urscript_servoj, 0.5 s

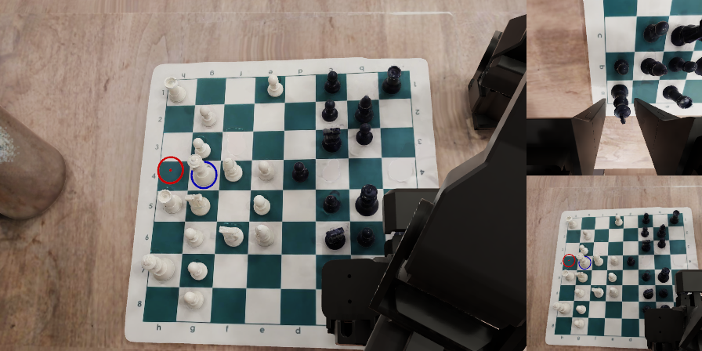R joints 61 92 56 -54 0 63, 125 232 46, 0 1 -100, -4 -100 -1, 33. Camera 204 282 575, 12 -34 -93, -99 -1 -13
servoj([1.0686, 1.5979, 0.9821, -0.9446, -0.0058, 1.1058])
rq_move(157)

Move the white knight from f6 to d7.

servoj([0.9208, 1.5716, 1.1523, -1.1415, -0.0063, 0.9668])
